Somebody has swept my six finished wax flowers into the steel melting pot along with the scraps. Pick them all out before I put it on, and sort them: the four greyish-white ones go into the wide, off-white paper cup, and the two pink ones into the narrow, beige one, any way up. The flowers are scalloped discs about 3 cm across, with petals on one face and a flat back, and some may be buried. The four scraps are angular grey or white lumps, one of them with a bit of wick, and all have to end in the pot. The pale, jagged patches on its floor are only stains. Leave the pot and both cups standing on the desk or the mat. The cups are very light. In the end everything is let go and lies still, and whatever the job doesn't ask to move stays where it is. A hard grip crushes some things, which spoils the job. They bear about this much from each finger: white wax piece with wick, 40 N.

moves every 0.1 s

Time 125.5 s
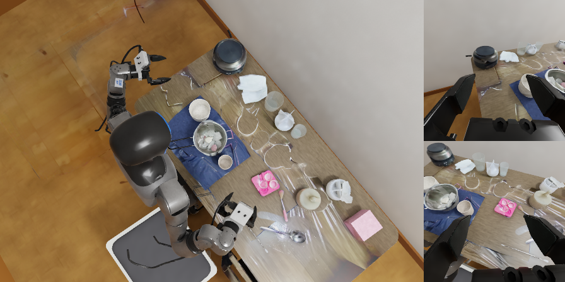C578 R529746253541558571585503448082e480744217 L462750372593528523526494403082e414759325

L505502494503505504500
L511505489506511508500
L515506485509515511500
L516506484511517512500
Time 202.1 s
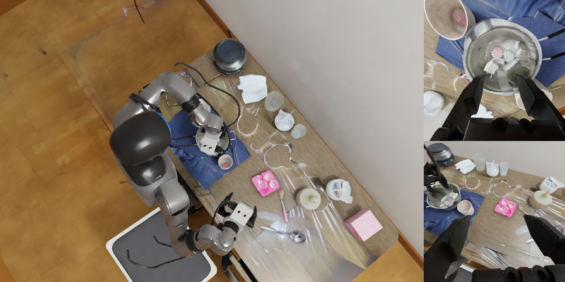C578 R529746253540558571585503448082e480744217 L504776314499600499405499531050e471714341

hold
hold
hold
L500506498499507499483
L499512495498514497483
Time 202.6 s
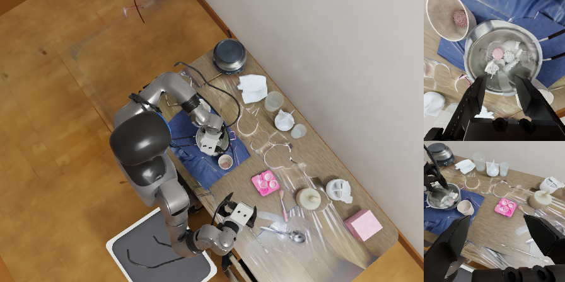C578 R529746253540558571585503448082e480744217 L504777314500600498406501534039e471714341

L498517493497520496490
L498519494497521496500
L498519494497522496500
L498519495497522496500
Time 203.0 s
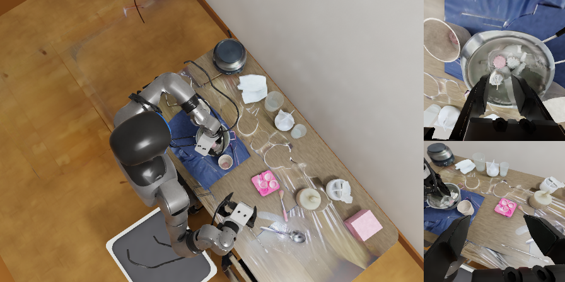C578 R529746253540558571585503448082e480744217 L504782311504600492417508556034e471718342

L499521496498515497500
L499524497499508499500
L500523498
L499522498
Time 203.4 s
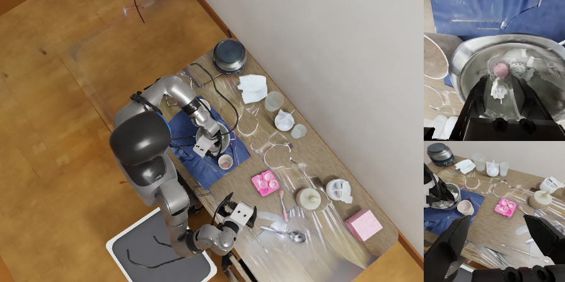C578 R529746253540558571585503448082e480744217 L504790310506599490423511563034e471722341

L499517499
L499514500
L499509499501501501481
L498506500501501501481
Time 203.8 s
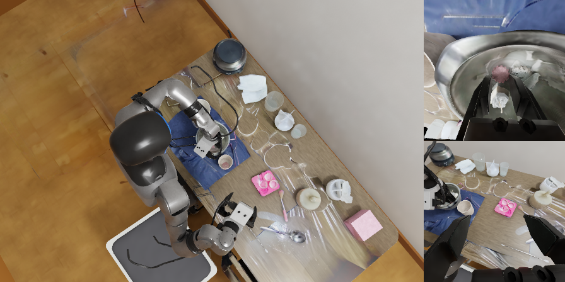C578 R529746253540558571585503448082e480744217 L504793310506599490423511563025e471724340

L497504499501501501490e498506500
L497503499500501501491
L497503499500501501491
L497503499500501501491
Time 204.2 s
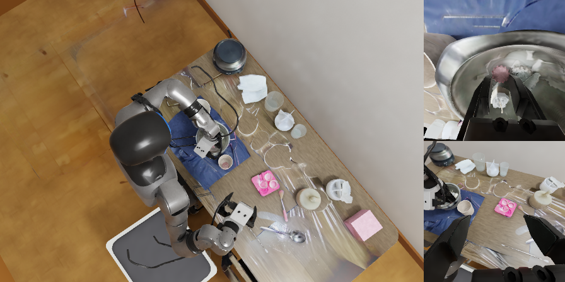C578 R529746253540558571585503448082e480744217 L505793310506599491423511563025e471725341

L496492500
L496481501
L498467503502500502490
L502459502503500503490
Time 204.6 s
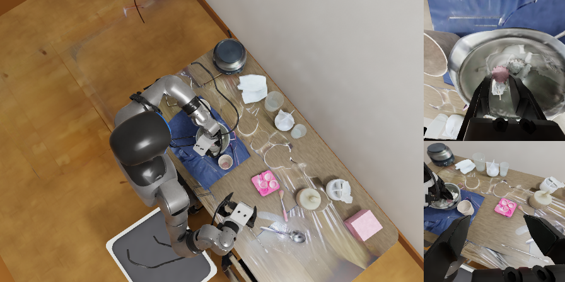C578 R529746253540558571585503448082e480744217 L504786311505600493424508564025e471720342

L504453502505500505490
L506451502506500506490
L504467501504500505490
L501485499501500503490
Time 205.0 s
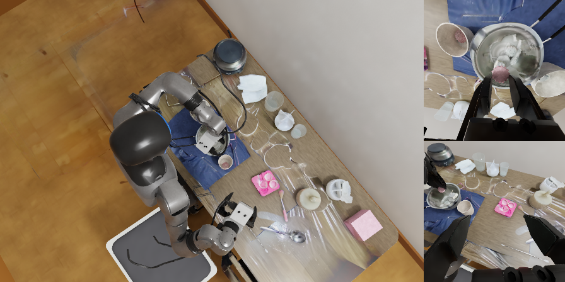C578 R529746253540558571585503448082e480744217 L506772312500600500423500564025e472712340

L499496499
L500497499
L501498499
L501498499
L501498499
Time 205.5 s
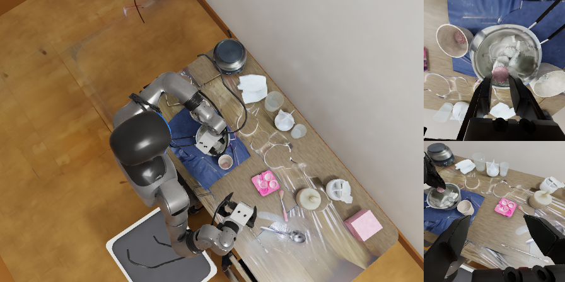C578 R529746253540558571585503448082e480744217 L506772312499600500423499564025e472712340

hold
hold
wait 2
L506501486500504500490
L512502472500508500490
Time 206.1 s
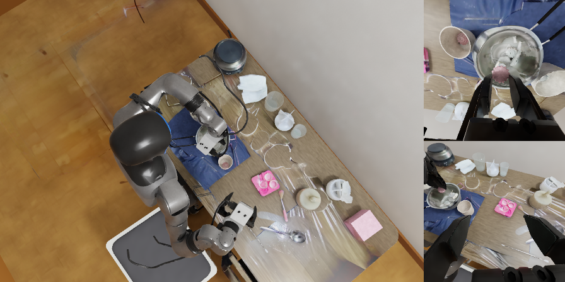C578 R529746253540558571585503448082e480744217 L507772309499600500425499567025e473712338

L514502470500508500490
L515501472500507500490
L516502471500508499490
L515502472500508499490
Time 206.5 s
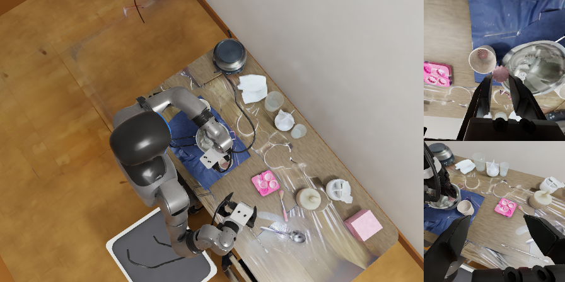C578 R529746253540558571585503448082e480744217 L512773296498600499434500575025e480715328

L514508479500506499490
L513515481500505499490
L509521489
L506524499
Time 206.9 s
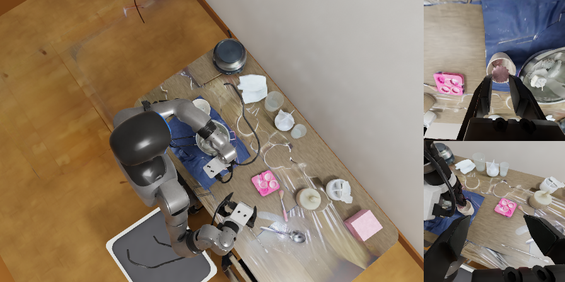C578 R529746253540558571585503448082e480744217 L515778289499600498439501579025e482719319

L503520505
L501517504
L500510503
L500507503
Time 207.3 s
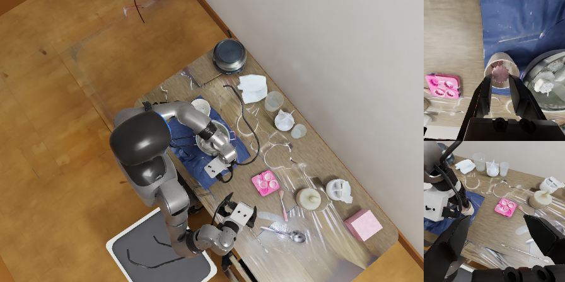C578 R529746253540558571585503448082e480744217 L516782290499600498439501579025e482722318

L499504502501500500514
L499504502501500501508
L499503501
L499503502
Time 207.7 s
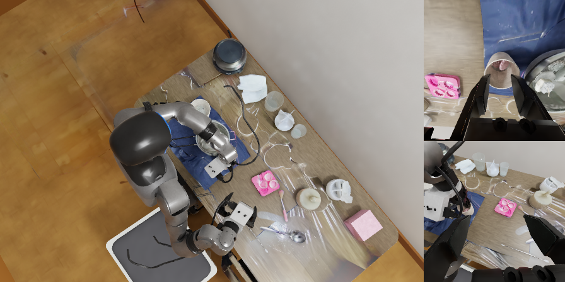C578 R529746253540558571585503448082e480744217 L516782290499600498439501579033e482722318

L499502502
L499502501
hold
L499486501
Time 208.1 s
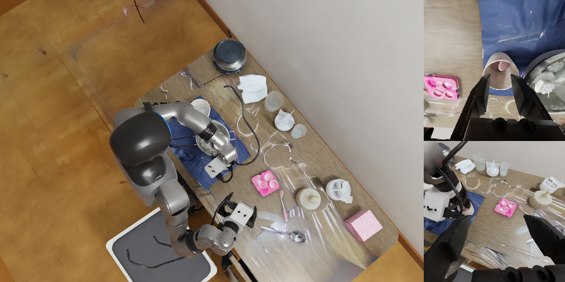C578 R529746253540558571585503448082e480744217 L515782290499600499439500579033e482722319

L499470501
L493471512499504500500
L486482523498507500500
L485493521499508501500
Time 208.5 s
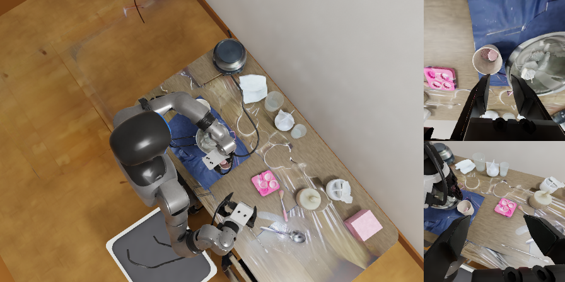C578 R529746253540558571585503448082e480744217 L513775297499600500441499581033e480716326

L484498520499510500518
L486500524500509499518
L486501527500509499510
L489502514499507500500e491504516
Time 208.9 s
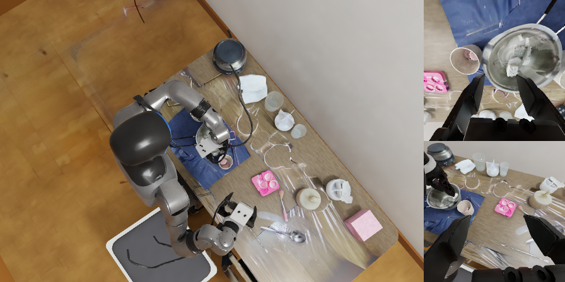C578 R529746253540558571585503448082e480744217 L508775306499600500448499586050e476715335

L491502512499506500500e491505514
L494500511499505499500
L495498513500505499500
L495498510499504499500
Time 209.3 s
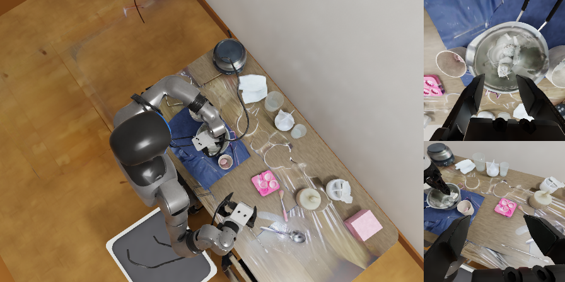C578 R529746253540558571585503448082e480744217 L506776311499600500453499588050e473716339

L496499507499503499500
L496500506499503500500
L497500505
L497500506499502500500
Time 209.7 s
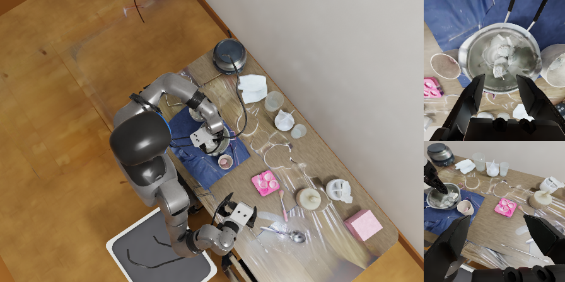C578 R529746253540558571585503448082e480744217 L504776314498600500456499590050e471715341

L497500507499502499500
L498500504
hold
hold
